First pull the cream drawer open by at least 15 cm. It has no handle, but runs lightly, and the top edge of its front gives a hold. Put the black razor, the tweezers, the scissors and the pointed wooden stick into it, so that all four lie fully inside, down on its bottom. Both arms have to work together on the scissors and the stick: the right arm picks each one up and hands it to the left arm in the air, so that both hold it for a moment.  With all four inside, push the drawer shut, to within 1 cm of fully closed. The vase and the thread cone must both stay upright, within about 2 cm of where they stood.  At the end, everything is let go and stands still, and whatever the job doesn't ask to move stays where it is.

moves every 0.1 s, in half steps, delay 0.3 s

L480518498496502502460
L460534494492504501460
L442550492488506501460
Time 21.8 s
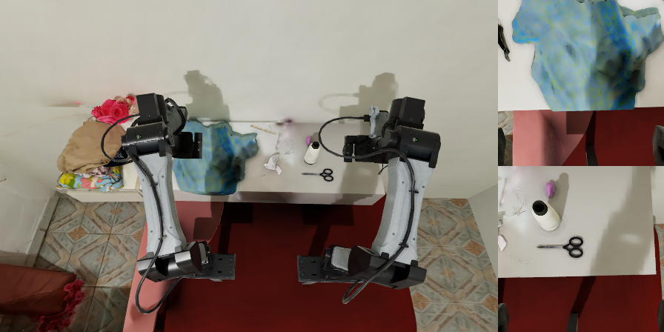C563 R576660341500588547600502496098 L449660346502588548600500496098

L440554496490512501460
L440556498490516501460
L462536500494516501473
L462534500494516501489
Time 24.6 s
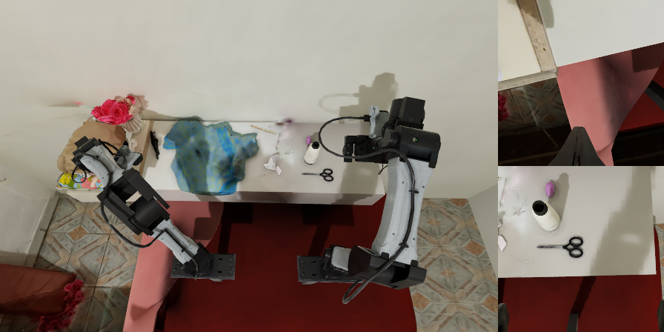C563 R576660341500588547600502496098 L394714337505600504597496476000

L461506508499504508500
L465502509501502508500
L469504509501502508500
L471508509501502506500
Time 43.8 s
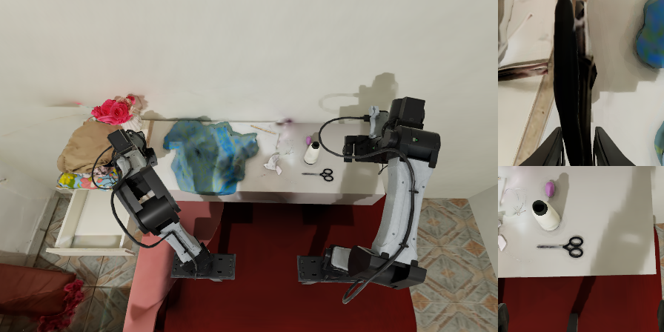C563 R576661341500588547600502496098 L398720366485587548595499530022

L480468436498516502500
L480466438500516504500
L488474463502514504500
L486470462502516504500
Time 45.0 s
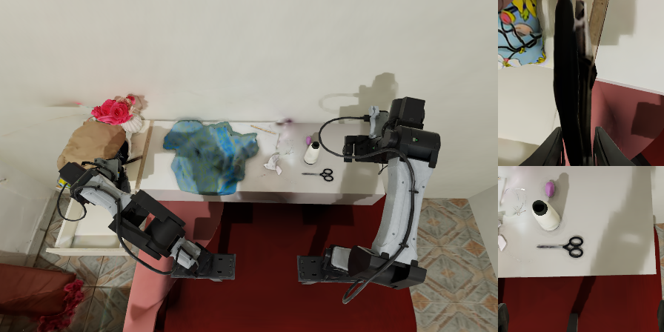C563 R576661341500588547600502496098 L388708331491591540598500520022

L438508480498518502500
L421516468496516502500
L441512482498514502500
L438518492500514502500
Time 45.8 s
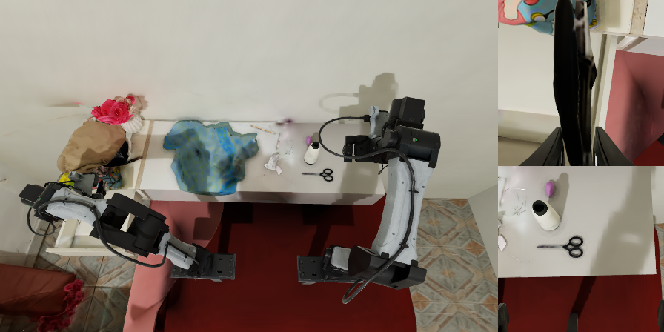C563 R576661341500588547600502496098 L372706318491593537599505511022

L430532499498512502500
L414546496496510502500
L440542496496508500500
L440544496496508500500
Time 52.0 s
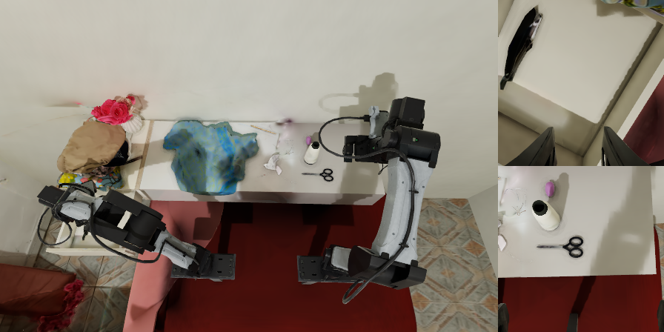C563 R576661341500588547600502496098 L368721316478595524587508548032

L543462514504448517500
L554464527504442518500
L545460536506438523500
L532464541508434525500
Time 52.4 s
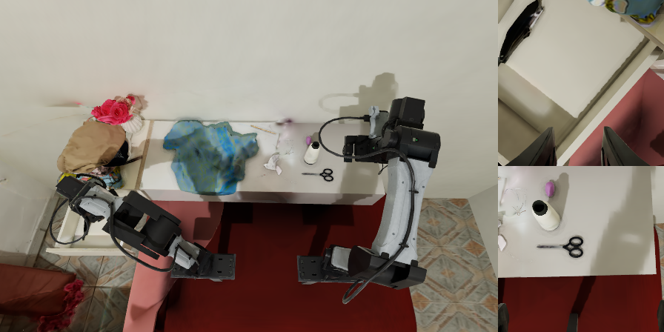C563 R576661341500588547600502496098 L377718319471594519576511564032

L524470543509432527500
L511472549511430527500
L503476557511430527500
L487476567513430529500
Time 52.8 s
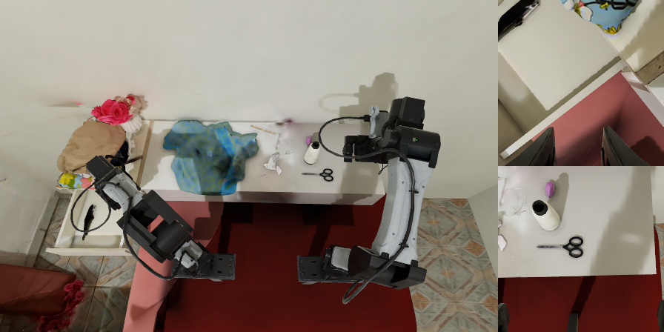C563 R576661341500588547600502496098 L387716328461591512560515579032

L481470576515432532500
L477464552515446528500
L476464556517448530500
L480464564517448530500
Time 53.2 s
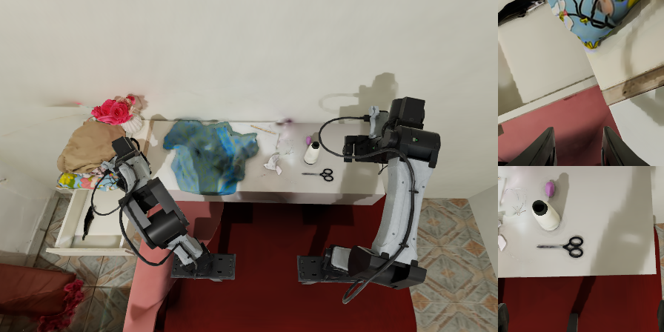C563 R576661341500588547600502496098 L391717339452588501535517592032

L482468559516460526500
L484470559517458528500
L481466567517452530500
L484468561517462528500
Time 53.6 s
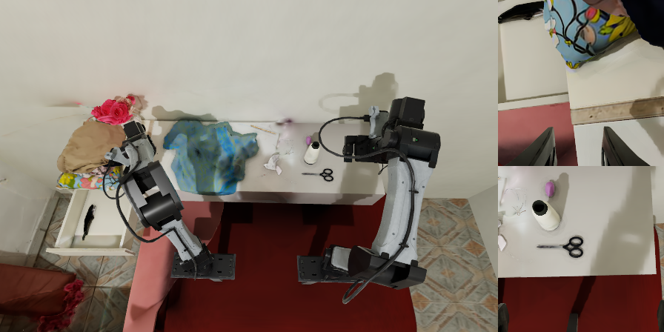C563 R576661341500588547600502496098 L390717351445583493509515598032

L484478559519460528500
L483478553519458528500
L481480552519464528500
L486488541518466526500
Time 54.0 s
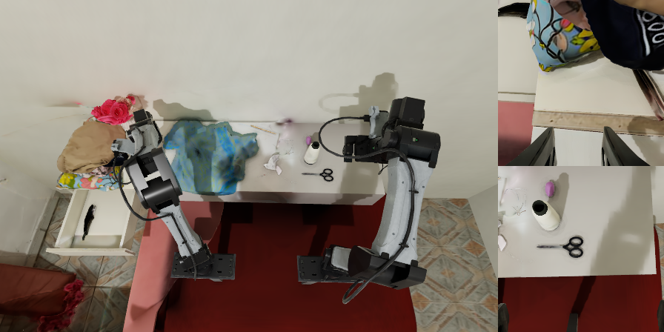C563 R576661341500588547600502496098 L390718359441580486493513599032

L485490531516470524500
L481490528516472524500
L486490525514476521500
L488486521512482519500
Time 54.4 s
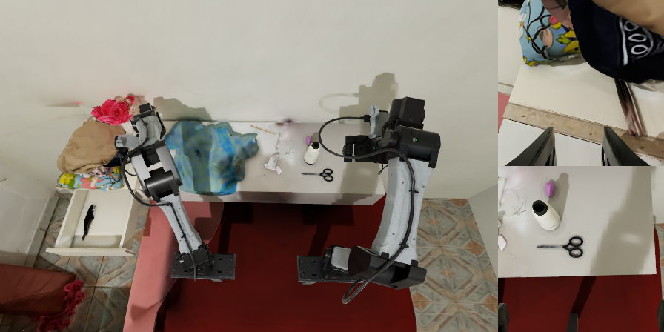C563 R576661341500588547600502496098 L389720366439576480475506597032

L488484517510484517500
L489486515508486517500
L489488515508488517500
L489490513506488517500
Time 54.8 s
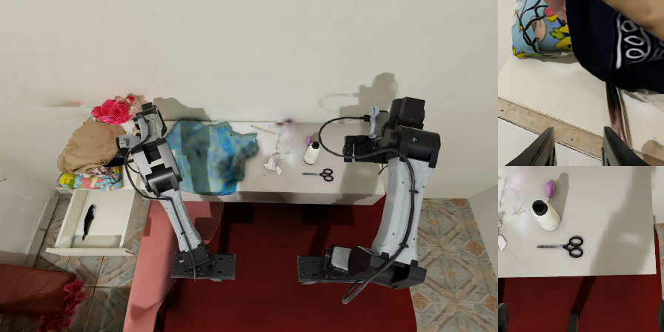C563 R576661341500588547600502496098 L387723368438574476463500593032

L491486513505492515500
L491480511505494513500
L493476509503498512500
L493474509503498512500
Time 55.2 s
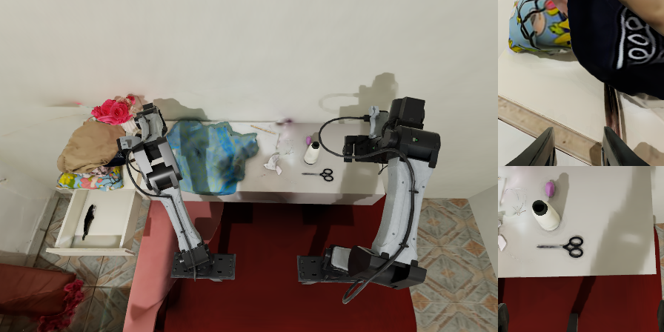C563 R576661341500588547600502496098 L387725369437573474459497591032

L493474509501500510500
L493474509501500510500
L495478508501500508500
L498488502499500506500
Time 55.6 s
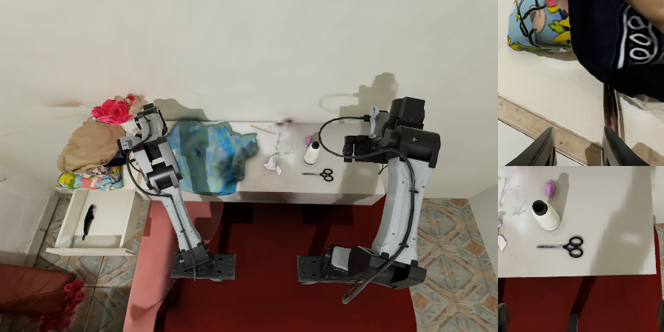C563 R576661341500588547600502496098 L386725369437573473457495590032

L498494500
hold
hold
hold
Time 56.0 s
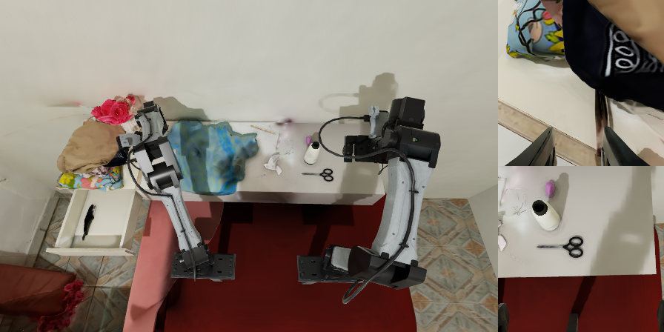C563 R576661341500588547600502496098 L386723370434570474457493590032

hold
L493518513
L485536527500504500500
L485550527
L486554519
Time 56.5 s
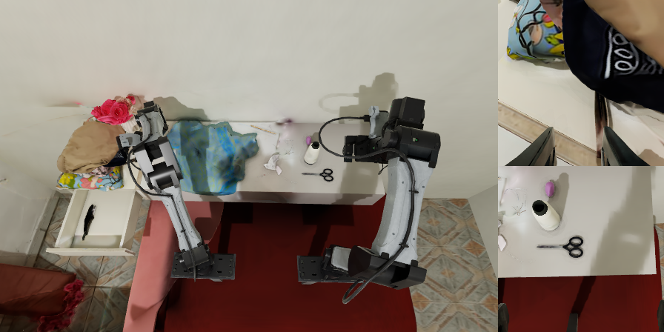C563 R576661341500588547600502496098 L385722371433570474457493590032

L489544515
L489536513
L489522507
L492512503
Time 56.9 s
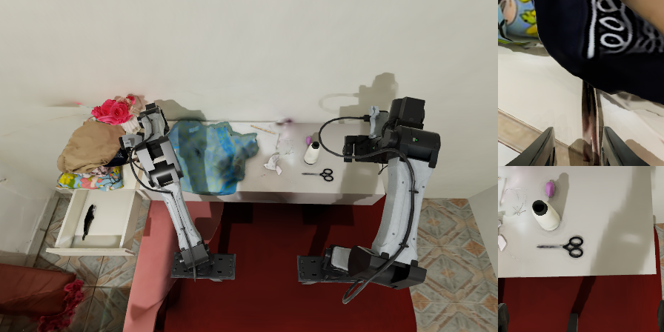C563 R576661341500588547600502496098 L384730374433570474458494590032

L494508501
L494508501
L494508501500502498494
L494508501500502498494
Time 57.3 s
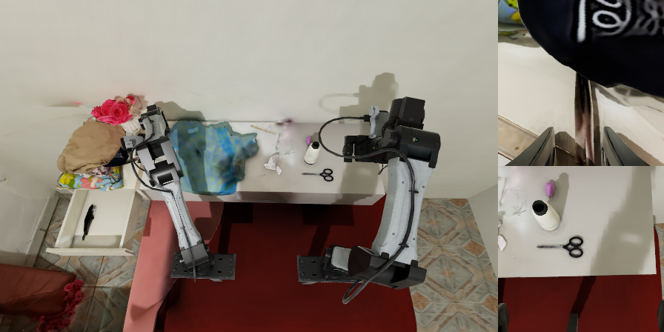C563 R576661341500588547600502496098 L384733375433569474458493590032

L496508498498502498488
L500508498498502498488
L500508498498502498488
L502506496498500498491
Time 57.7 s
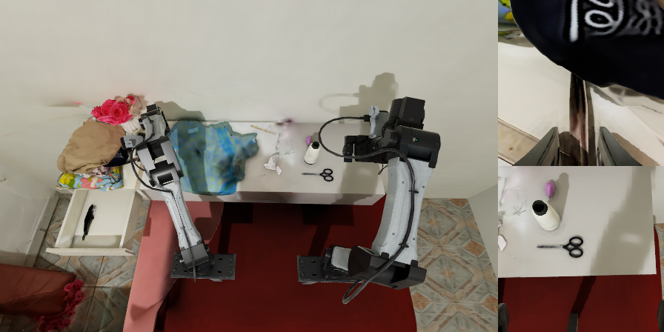C563 R576661341500588547600502496098 L383733376432569475459493591022

L503506494498500498493
L503506494498500498494
L503506494498500498495
L503506494498500498495
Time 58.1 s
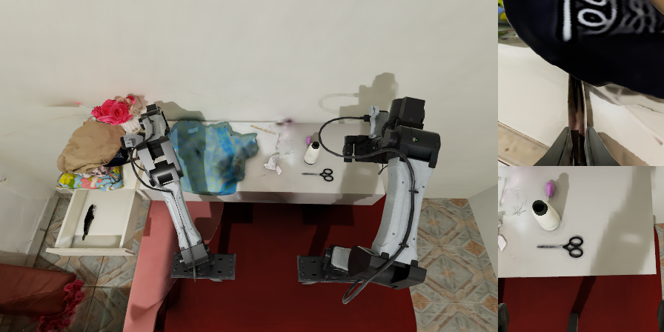C563 R576661341500588547600502496098 L383733376432569476460493591011

L519502492498500498504
L537498492
L551484489
L563468494505498494500
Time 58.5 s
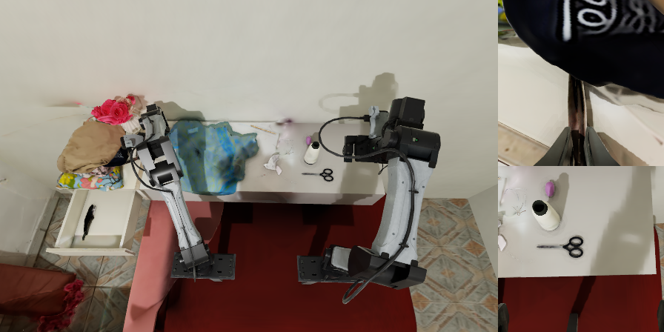C563 R576661341500588547600502496098 L383733376432569475460493591010

L569442497507498495500
L564420502512498497500
L541422508516496502500
L517428514520496506500
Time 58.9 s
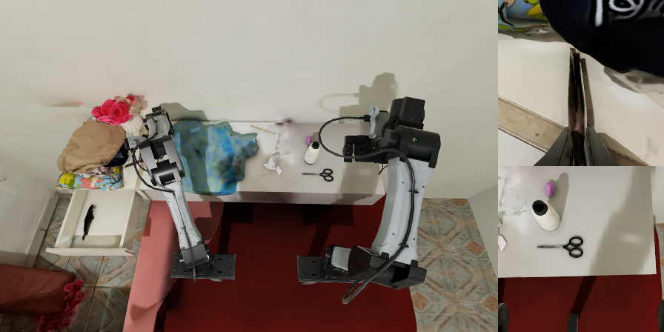C563 R576661341500588547600502496098 L388733373432568472460499592011

L505442513518496506500
L501450510516496506500
L501450510516496506500
L501450510516498506500
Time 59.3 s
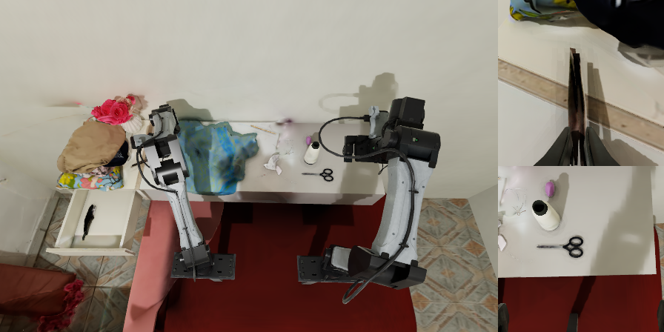C563 R576661341500588547600502496098 L395729372434570471460501592011

L501454512514498505500
L501468508510500503500
L502488504
L502500504
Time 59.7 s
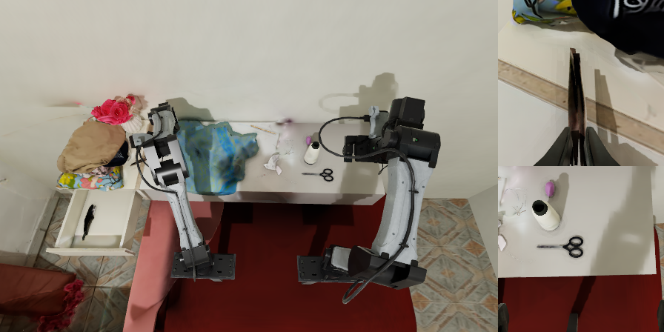C563 R576661341500588547600502496098 L395724373434570474459495591011

hold
hold
hold
hold
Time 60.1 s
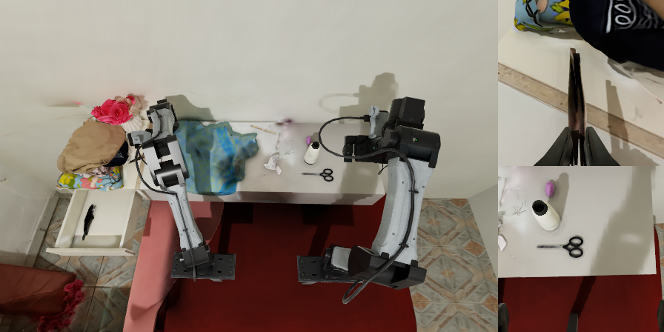C563 R576661341500588547600502496098 L395723373433570475459494591011

R500512504498492498479 L497500486496508498500
R499524506496482496479 L495498471493516493500
R497542510493468491490 L491492447487530487500
R495554514489458489500 L486486434484540482500
R494562516489450489500 L482486420480546480500
R492566517487446489500 L478492415476550478500
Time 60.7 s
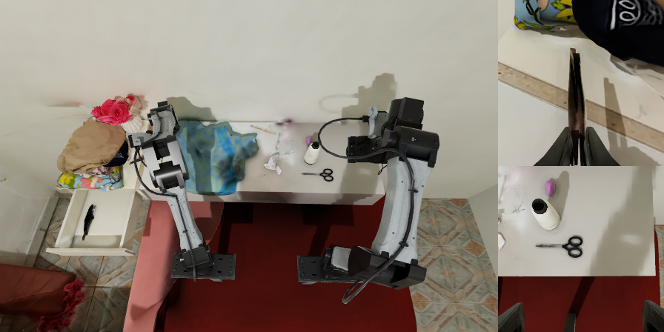C563 R576662341500589546600501500078 L396723372433571479463492593010

R492568515489442489500 L482500414474554477500
R494566516489442489500 L486506418474558475500
R495566514489442491500 L488506420476560476500
R495566514491442491500 L489506423480560476500
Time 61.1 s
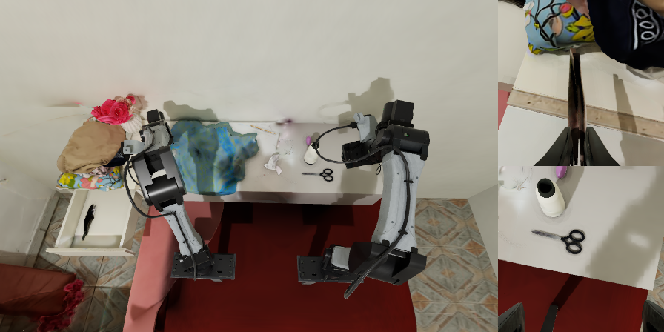C563 R576672343495592540597496522078 L394719361434575492482496598010

R495566514491442493500 L491506425482562478500
R495566514491442493500 L493508429486562479500
R495566514490442495500 L492510433488564479500
R495568512490442495500 L492510437492566479500
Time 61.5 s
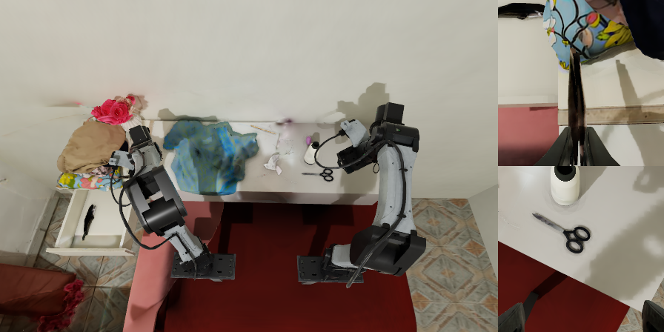C563 R575682346490594532587493548078 L391717347441580503507502600010

R493568511492440497500 L489512445496566480500
R493568511492440497500 L489512451498568480500
R493568511492440497500 L484514460502570482500
R491568511492440499500 L481516466506570484500
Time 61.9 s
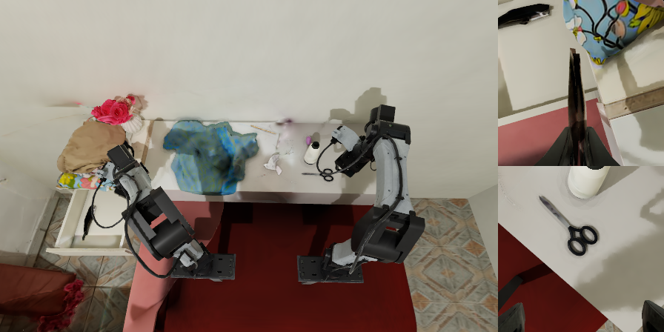C563 R575693349486596523569493572078 L388715332451586516535503594010

R491568511492440499500 L481518472508572485500
R491568513492440499500 L476518480509572487500
R491568513494440501500 L465518491511572489500
R491568513494438501500 L450512501515570493500
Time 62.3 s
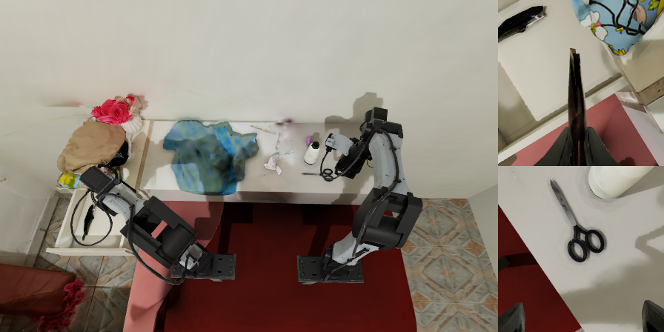C563 R576703351483598514546496588078 L382716323463589528558499581010

R489564515494438501500 L441508506518570498500
R490562519494438503500 L435510508520568500500
R492548521498448502500 L429514511520568502500
R496532524502456502500 L424516513522566504500
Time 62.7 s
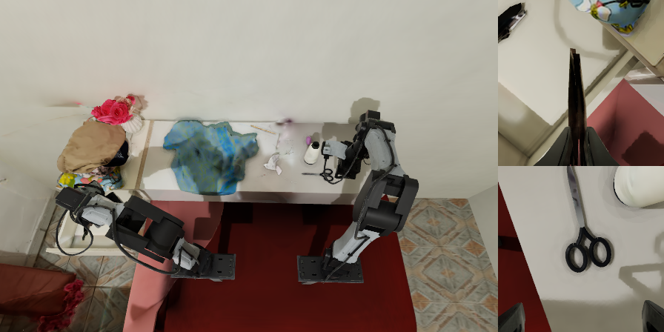C563 R576714353480598503521501598078 L376719318479590538579492561010

R496512520506470501500 L422518515523566508500
R496502518506480501500 L420518512523564510500
R497498514504488500500 L425524511523564510500
R495498514504492500500 L427530509525562512500
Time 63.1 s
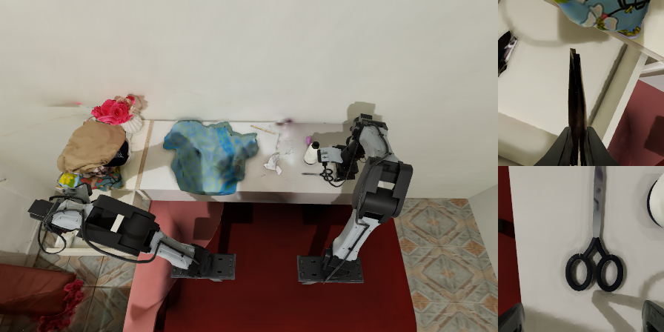C563 R575721354478598496500504600078 L366721318494588547593488535010

R495500512502494500500 L433552508523552512500
R495500510 L441570506521542512500
R495500510 L459564504518528506500
R497500506 L476572504514516501500
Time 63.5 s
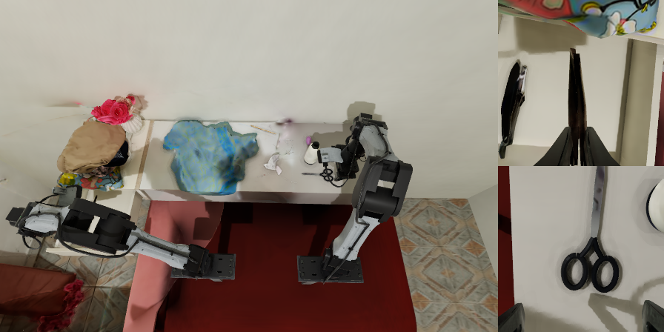C563 R575721354478598497497503600078 L356724319505585552599489510010

L482578504514508501500
L486586503512504499500
L498580500511502493500
L508578499509502489500
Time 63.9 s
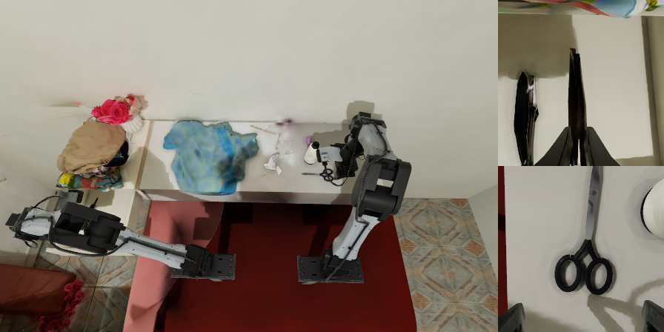C563 R575721356478598497495502600078 L349734320508584554600494495010

L510574497509502489500
L510574497509500491500
L512570497509500489500
L517558496509500489500
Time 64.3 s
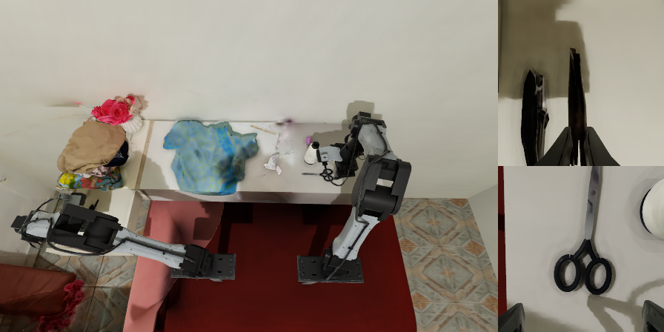C563 R575721356479598497495502600078 L347741320507583555600496494010

L516554498509500489500
L514552497509500489500
L514554497509500489500
L516558498509500489500
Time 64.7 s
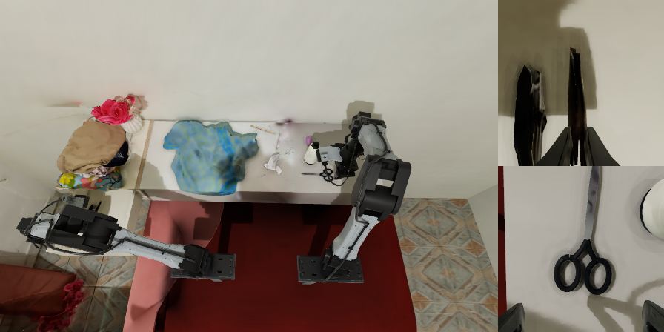C563 R575721356479598497495502600078 L347746320507583555600496494010

L514556497509500489500
L517554496509500489500
L517548496509500489500
L517542496509500489500
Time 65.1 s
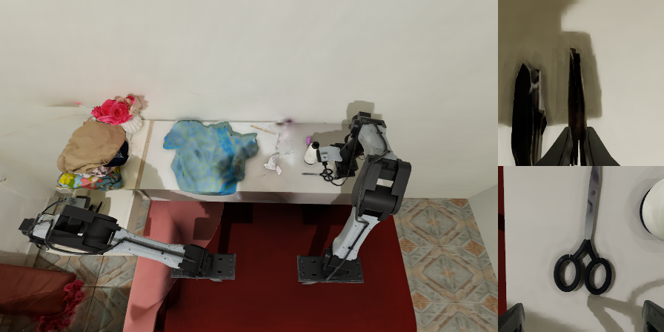C563 R575721356479598497495502600078 L347748320506583555600497494010

L517538496509500489500
L517538496509500489500
L517538496509500489500
L517538496509500489500
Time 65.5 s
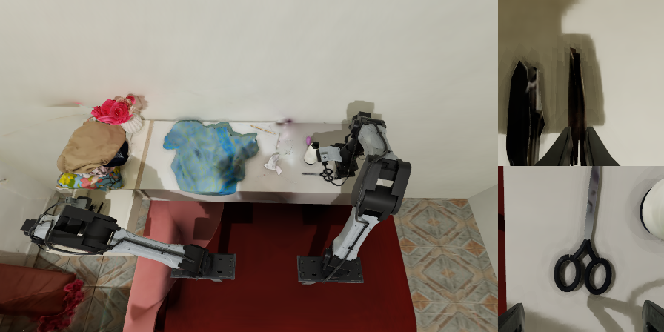C563 R575721356479598497495502600078 L347750320507583555600496494010

L513532495507500491500
L508516499504500496500
L502504502
hold
hold
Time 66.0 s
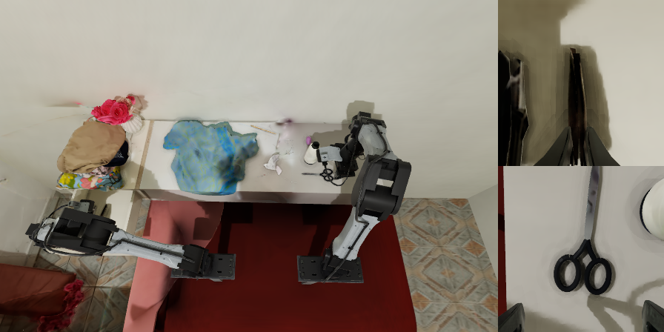C563 R575721356479598497495502600078 L349755319510581557599492494010

hold
hold
L500498500500500500514
L500498500500500500513
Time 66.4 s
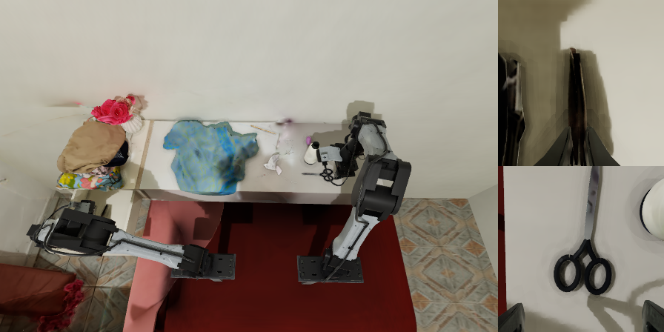C563 R575721356478598497495502600078 L349755320511581558599492493010

L500498500500500500507
hold
hold
hold
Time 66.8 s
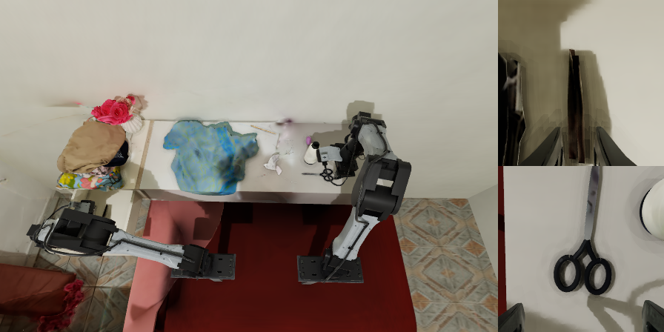C563 R575721356478598497495502600078 L349755320510581558599492493023

R500524500 L500480500
R500550500 L500462500
R499562492 L498432500
R494568477492502501500 L494404499
R494546477492502501500 L482404500501500510500
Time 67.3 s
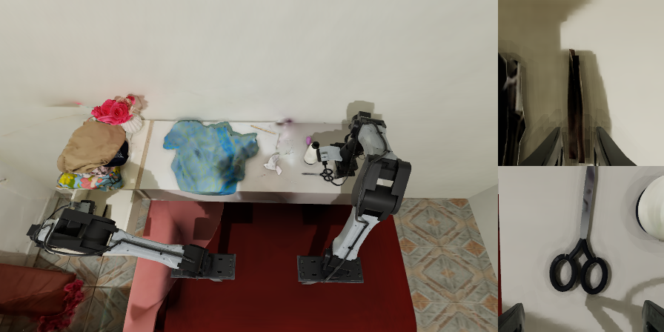C563 R576723359479598501495498600078 L350755320512581558599490493023

R494536477492502501500 L472388501502500516500
R494532479494502501500 L474384499503500514500
R494536479492502501500 L474378499502500516500
R494530477492500501500 L470368499502500518500
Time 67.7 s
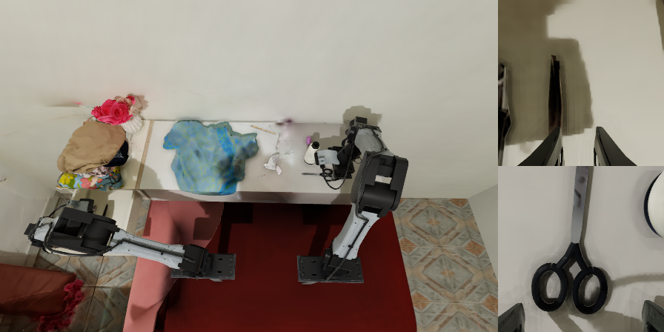C563 R575730358479598500495499600078 L353748319516580557599486493023

R494522479492500501500 L472364499502500518500
R496516480492502501500 L472394499502500518500
R496514480494502501495 L474424499502500518500
R496514480494502501495 L480448498503500514500
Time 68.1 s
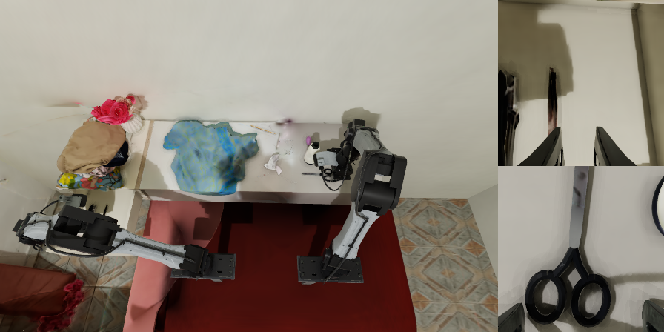C563 R575733358479598500495499600078 L353734319517580557599484493023

R496512480494502501490 L482456498501498512500
R497508486496500500490 L484456498501498510500
R499506490496500500490 L484456498501498510500
R499506488496500500492 L484460498501498510500
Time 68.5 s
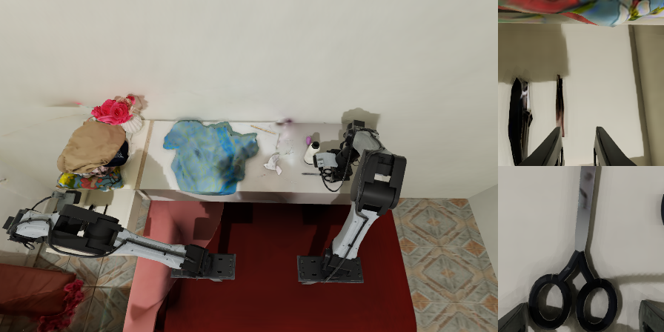C563 R575734358479598499495500600071 L352730319514580558599487493023

R501504490496500500495 L486470499501498508500
R501504492 L494486499
R501504492
R501504492 L502504500
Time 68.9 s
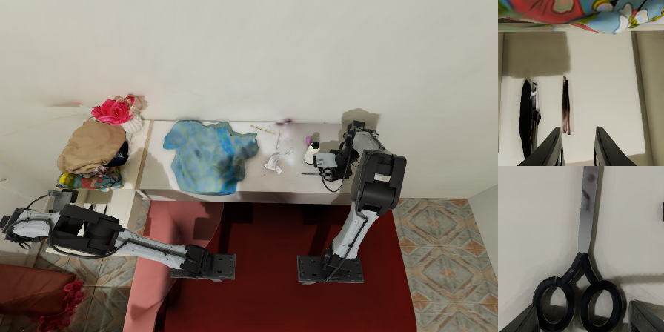C563 R575734357478598499495500600058 L350726319511581558599491493023

R501504492 L502504500
R501504492498500500495 L500504500
R501506492498500500495 L500504500
R501504492498500498490 L500504500
R501504494498500498490 L500504500
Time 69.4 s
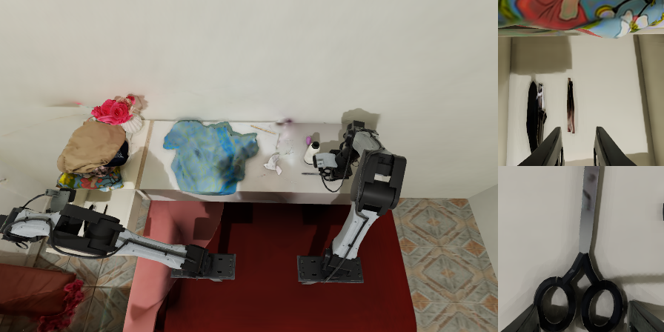C563 R575734357478598499495500600055 L350724319510581558600493493023

R503504494498500498490 L500504500
R503504494498500498495 L500504500
R502504496498500498495 L500504500
R503490494498500498495 L502506500
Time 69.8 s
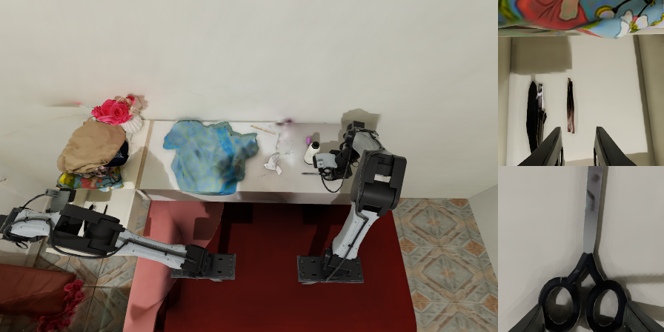C563 R574734357478598499495500600051 L350724319510581558600493493023

R503476494498500498505 L502506500
R507458495 L502506500
R512446501 L502506500
R517438516508500497500 L502506500
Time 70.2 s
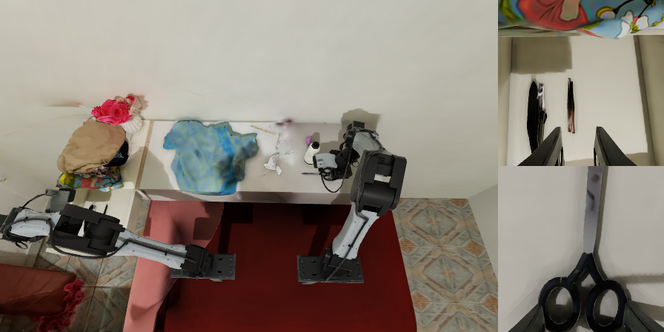C563 R574734356478598498496501600051 L350724319510581558600493494023

R521432530517500496500 L502506500
R523432536521500494500 L502506500
R523436534521498494500 L502504500
R523438530519498494500 L502504500
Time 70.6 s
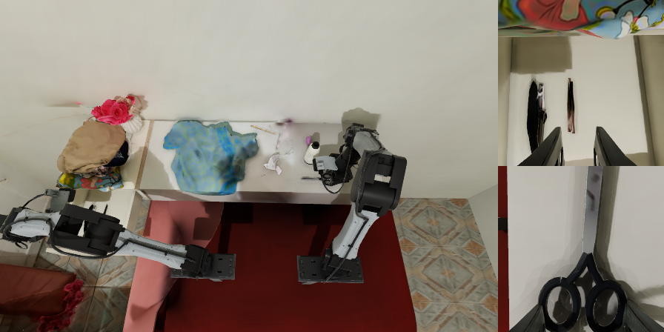C563 R573731351476597489495510599051 L350724319510581558600493494023

R525440531519498494500 L502504500
R527440529519500494500 L502504500
R527440529519500494500 L502504500
R525446529519500494500 L502504500
